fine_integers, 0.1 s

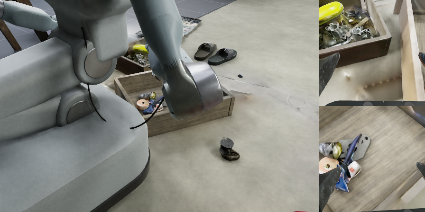R 290 -81 201, 51 28 -81, 49 -87 0, 101. L 302 325 224, 79 -22 -57, -26 -97 1, 101. Camera -429 -732 775, 57 58 -59, 71 -70 0
29019,-8053,20054,-27589,-7216,-8938,10140,30238,32542,22428,26452,-3408,13902,10140

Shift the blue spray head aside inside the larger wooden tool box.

29314,-5765,19759,-27379,-8790,-8227,10140,30238,32543,22428,26452,-3408,13902,10140
